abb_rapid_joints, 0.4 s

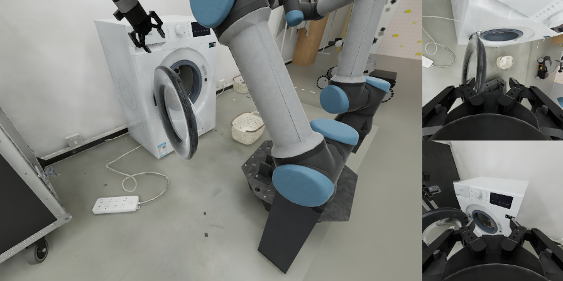R joints -208 -81 103 -162 -39 -33, 694 -243 874, 79 46 -41, 50 -86 -1, 85. L joints -177 -53 46 -80 -122 4, 734 288 796, -1 -53 -85, -1 -85 53, 85. Camera -64 766 948, 56 -57 -60, -71 -70 0
T_ROB_R: MoveAbsJ [-207.6,-81.3,103.2,-161.9,-39.3,-32.6], vmax, fine, tool0;
T_ROB_R: g_MoveTo 84.8;
T_ROB_L: MoveAbsJ [-177.5,-53.1,46.0,-80.4,-122.1,4.4], vmax, fine, tool0;
T_ROB_L: g_MoveTo 84.7;

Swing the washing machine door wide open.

Stop;
